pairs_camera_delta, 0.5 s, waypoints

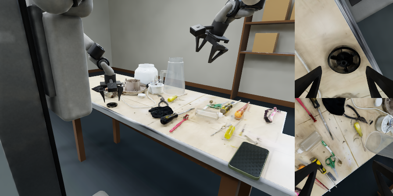R 234 -179 699, -27 74 61, -34 -67 66, 89. L -185 8 879, 0 94 34, -96 9 -27, 70. Camera 337, 0 -94 -34

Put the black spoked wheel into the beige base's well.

R: position x=+0 y=+0 z=+0 rotation rx=+0.0 ry=+0.0 rz=-0.1 grip=+1 | L: position x=+1 y=+18 z=+2 rotation rx=-0.5 ry=+0.3 rz=+0.2 grip=+1
